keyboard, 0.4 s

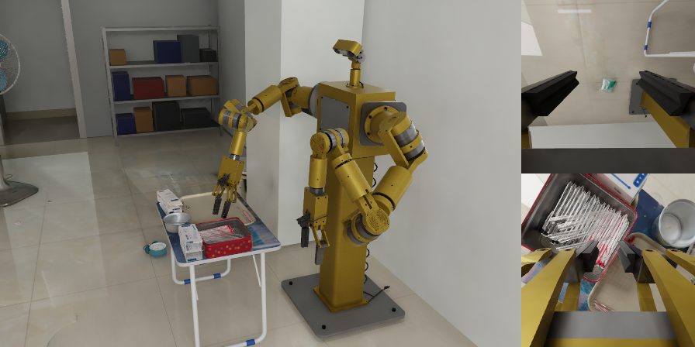R -162 776 1663, -25 94 -23, -80 -7 60, 33. L 159 743 1270, -3 100 1, -32 -2 95, 91. Camera 866, 0 34 94, 100 0 0

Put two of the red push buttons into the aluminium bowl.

R> a23 f6 w25 i14 q34 j10 z2
